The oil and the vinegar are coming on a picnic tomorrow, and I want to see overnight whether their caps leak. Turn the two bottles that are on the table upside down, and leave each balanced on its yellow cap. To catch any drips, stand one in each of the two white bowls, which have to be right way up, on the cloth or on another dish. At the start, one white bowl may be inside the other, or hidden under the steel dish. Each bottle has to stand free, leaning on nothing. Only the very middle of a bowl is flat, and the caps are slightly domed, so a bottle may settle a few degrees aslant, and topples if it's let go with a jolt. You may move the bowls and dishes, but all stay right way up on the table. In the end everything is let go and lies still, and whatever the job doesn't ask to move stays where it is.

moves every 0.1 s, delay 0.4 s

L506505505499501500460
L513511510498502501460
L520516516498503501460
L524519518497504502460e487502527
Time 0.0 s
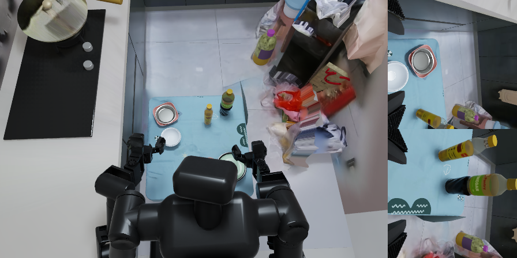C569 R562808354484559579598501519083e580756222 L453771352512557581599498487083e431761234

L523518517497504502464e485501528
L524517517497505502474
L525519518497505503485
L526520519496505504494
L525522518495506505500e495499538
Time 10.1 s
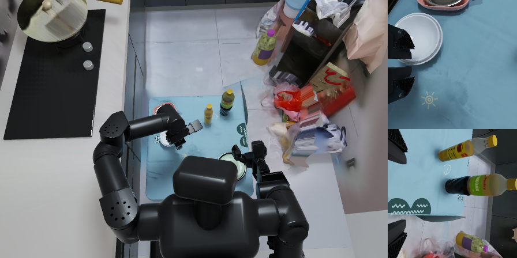C569 R562808354484559579598501519083e580756222 L476825358490598516551519416012e428718323

L501497506
L501497506
L501496505
L501496505
L501497505
L502497505
L502497505
L501497505
L501497505
L502497505
L502497505
L501497505
L501497505
L502497505
L502497505
L501497505
L501497505
L501497505
L501497505
L501497505
L501497505
L501498503
L501499502
L501499501
L501499501
L498505503
L495510504
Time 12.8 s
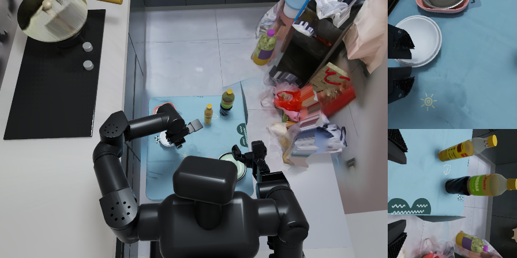C569 R562808354484559579598501519083e580756222 L476825359490598517551520416012e428718323

L493511502
L495511500
L498510501
L499509500
L499508500499499500500
L499506500
L499505501
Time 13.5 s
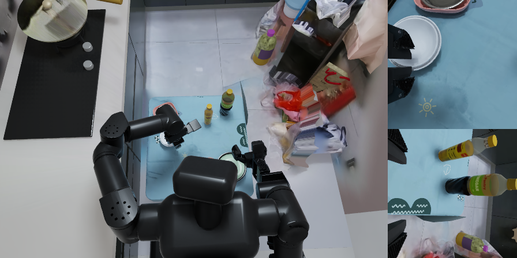C569 R562808354484559579598501519083e580756222 L474829361490598518551520417012e428719322

L500507500
L499507500
L499505499
L498503500
L498502500
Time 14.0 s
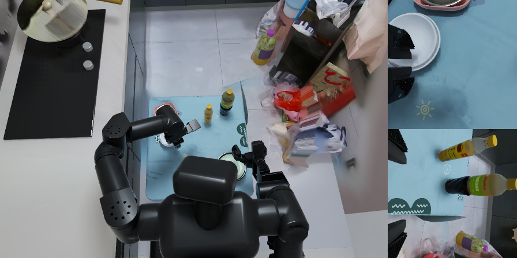C569 R562808354484559579598501519083e580756222 L474832362490598517552519417012e429720322

L498501500
L499501500
hold
L499501500
L499501500
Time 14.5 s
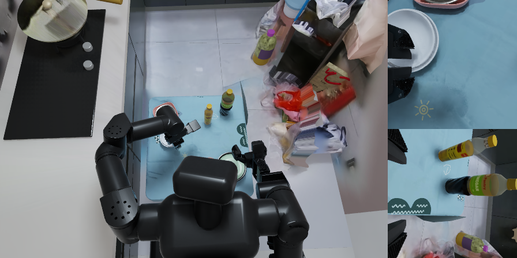C569 R562808354484559579598501519083e580756222 L474833362490598517552519417012e430721322

L499501500
L498501500
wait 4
L499499500
L500498500
L500496500
L500495500
L501494500
L502493501
L503493500
L503493500
L503493501
L503493501
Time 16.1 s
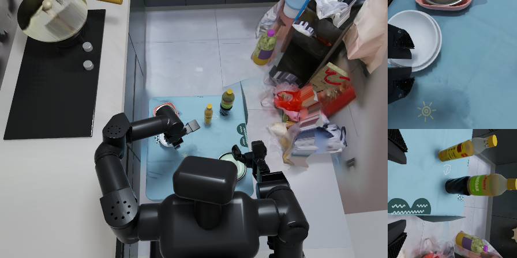C569 R562808354484559579598501519083e580756222 L473832361489598517552520417012e429720322

L503494501
L503496500
L503497501
L503497501
L503497501
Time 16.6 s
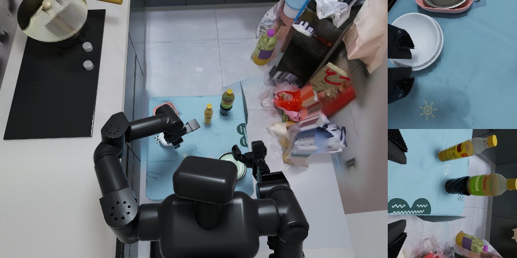C569 R562808354484559579598501519083e580756222 L473830361489598516552520417012e428719322

L503497500
L503498500
L503498500
L502499500
L502499500
L502499501
L502499501
L502499500
L502499500
L502499501
L502499501
L502499500
L502499500
L502499500
L502499501
L502499501
L502499500
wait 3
L500494504
L498489507499500499500
L495486516497499496500
L492485524495498495500
L486489532493498495500
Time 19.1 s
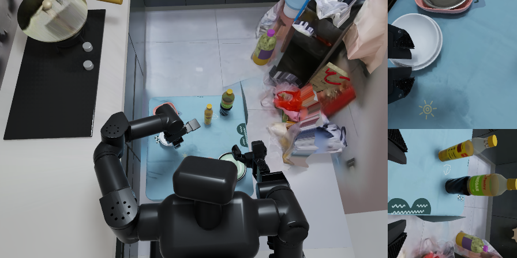C569 R562808354484559579598501519083e580756222 L473829362490598516552519417012e428718323

L486495530492499495500
L486498525494499497500
L487500519495500498500
L488500515495501498500
L489501512496501498500
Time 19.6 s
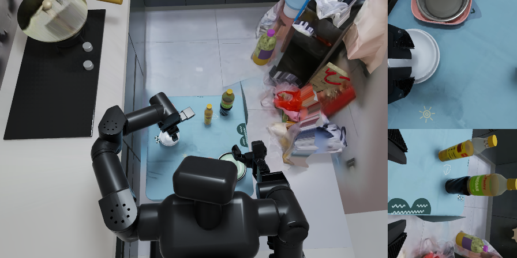C569 R562808354484559579598501519083e580756222 L471824370499600506555505416012e429712325

L491501510497501499500
L492501507497501499500
L495500506
L494501505498500500500
L495501504497501499500
